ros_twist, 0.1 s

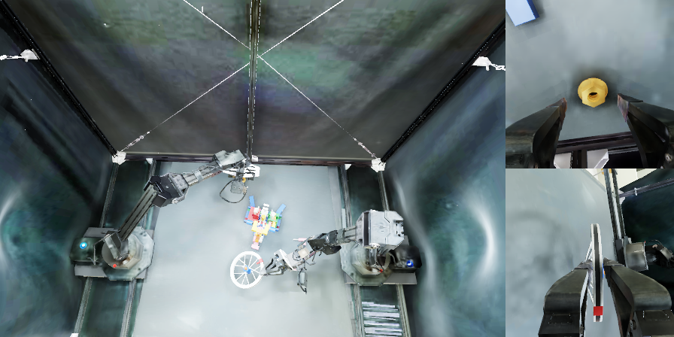R -71 -61 98, -47 83 -30, 14 41 90, 9. L 340 29 25, 2 -1 -100, 11 99 -1, 54. Camera -202 5 1269, 43 -2 -90, 2 -100 3

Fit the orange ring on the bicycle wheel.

right_twist: {linear: {x: 0.000, y: 0.000, z: 0.000}, angular: {x: 0.00, y: 0.00, z: 0.00}}
right_gripper: {position: 0.000}
left_twist: {linear: {x: 0.001, y: -0.001, z: 0.004}, angular: {x: 0.00, y: 0.00, z: 0.00}}
left_gripper: {position: 0.055}
